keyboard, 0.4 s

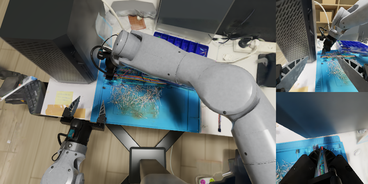R -126 719 303, -43 90 10, 26 1 97, 3. L -158 608 134, 15 27 95, 99 -1 -16, 83. Camera 743, 1 96 27, 100 -1 0

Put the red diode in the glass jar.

R> d46 r48 s11 x3
